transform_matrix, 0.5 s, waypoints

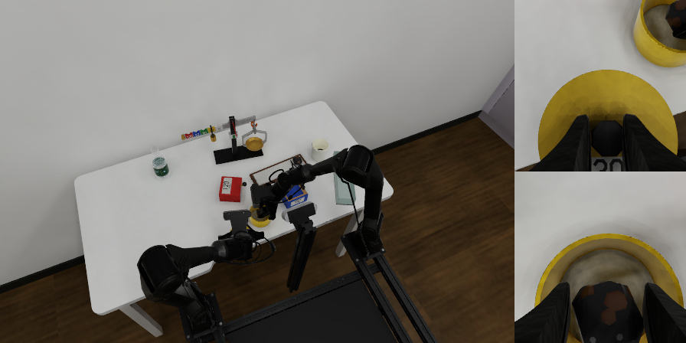R 247 -17 57, 12 41 -90, 95 -31 -1, 39. L 163 95 126, 55 -17 -82, -31 -95 -1, 18. Camera -316 243 1181, 53 -23 -81, -40 -92 0
right matrix: 0.280 0.952 0.125 0.247 0.859 -0.307 0.410 -0.017 0.428 -0.008 -0.904 0.057; gripper: 0.039
left matrix: 0.775 -0.307 0.552 0.163 -0.254 -0.952 -0.173 0.095 0.579 -0.006 -0.816 0.126; gripper: 0.018

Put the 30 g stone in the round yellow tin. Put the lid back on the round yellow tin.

right matrix: 0.282 0.951 0.128 0.250 0.856 -0.310 0.413 -0.014 0.432 -0.007 -0.902 0.038; gripper: 0.054
left matrix: 0.775 -0.308 0.552 0.163 -0.255 -0.951 -0.174 0.094 0.578 -0.006 -0.816 0.126; gripper: 0.004
